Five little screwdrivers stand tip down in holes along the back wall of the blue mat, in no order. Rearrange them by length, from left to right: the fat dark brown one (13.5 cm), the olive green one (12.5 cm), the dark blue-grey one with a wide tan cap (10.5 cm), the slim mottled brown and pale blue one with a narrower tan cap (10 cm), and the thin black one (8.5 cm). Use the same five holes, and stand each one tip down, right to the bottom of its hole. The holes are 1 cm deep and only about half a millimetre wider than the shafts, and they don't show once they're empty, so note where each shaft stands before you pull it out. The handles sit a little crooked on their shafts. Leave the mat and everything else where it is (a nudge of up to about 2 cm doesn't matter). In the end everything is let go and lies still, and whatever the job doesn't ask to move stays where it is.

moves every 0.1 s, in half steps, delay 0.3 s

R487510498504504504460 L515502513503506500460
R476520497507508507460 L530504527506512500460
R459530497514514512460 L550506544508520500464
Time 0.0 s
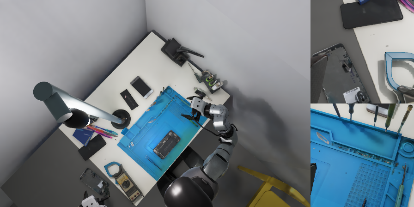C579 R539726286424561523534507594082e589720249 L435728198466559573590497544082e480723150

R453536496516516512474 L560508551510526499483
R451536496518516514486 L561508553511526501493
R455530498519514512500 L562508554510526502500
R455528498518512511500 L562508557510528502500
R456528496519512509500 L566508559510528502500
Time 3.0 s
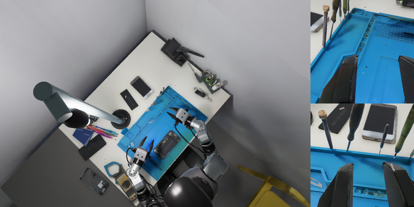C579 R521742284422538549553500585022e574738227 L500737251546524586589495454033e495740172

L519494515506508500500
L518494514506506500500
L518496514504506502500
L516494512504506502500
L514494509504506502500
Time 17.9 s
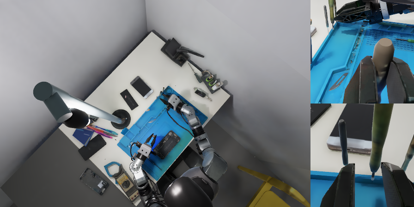C579 R511758306421532552556503583020e564736240 L505737255552521583585497448009e496740175

R494494511
R491492514
R488492514
R488494514
R494494511
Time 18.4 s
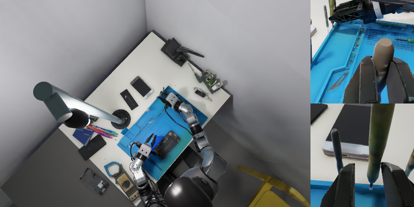C579 R509758308421533552557504582020e562735243 L505737255552521583585497448009e496740175

R497494508
R498492507
R498490507
R498490507
R500490506
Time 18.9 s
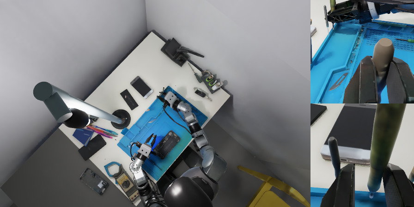C579 R507759309422533552557503582020e561735244 L505737255552521583585497448009e496740175

R498492504
R500494503
R499496501
hold
hold
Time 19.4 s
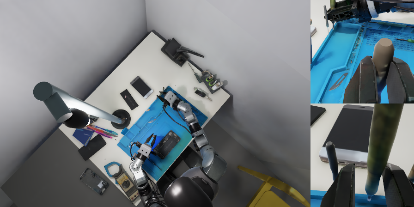C579 R507758310422532553557503582020e561735244 L505737255552521583585497448009e496740175

hold
R501498501501500499480
R503500503500500500480
R503500503500500500490
R501502501500500500490
R500502503496500496490
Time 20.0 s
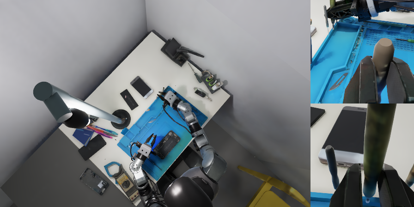C579 R507757310422532553557502582011e561734245 L505737255552521583585497448009e496740175

R497502506489500491490
R497502503490502492490
R499498501496502496490
R500492500
R500490500
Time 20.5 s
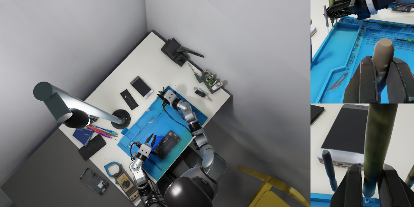C579 R507757311422535552556503583011e560734246 L505737255552521583585497448009e496740175

R500486500
R500484500
R500484500
R500486500
R500492500
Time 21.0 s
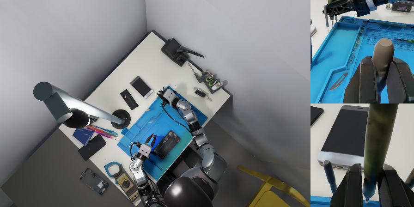C579 R507755311423537552557503582011e560733246 L505737255552521583585497448009e496740175

R500496500
hold
hold
R513496491
R526494481
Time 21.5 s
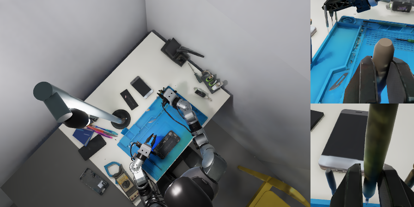C579 R507753311424538552557502582011e560733246 L505737255552521583585497448009e496740175

R528492474500496500490
R523494471497492503490
R506496468497482503491
R496498466499476501490
R485500462499466501490
R477502454499460501490
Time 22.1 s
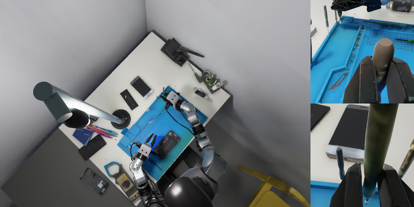C579 R511752306422538549554502584011e564735244 L505737255552521583585497448009e496740175

R477508454497458500490
R475508452497458500491
R479508459497464500490
R479504465499468501490
R470506476497478503491
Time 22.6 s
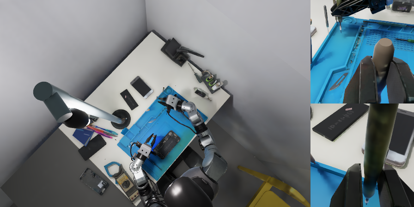C579 R508752298411538526529502596011e567733246 L505737255552521583585497448009e496740175

R462506485497484503490
R472506493497492500490
R476510497
R476510500
R476508503
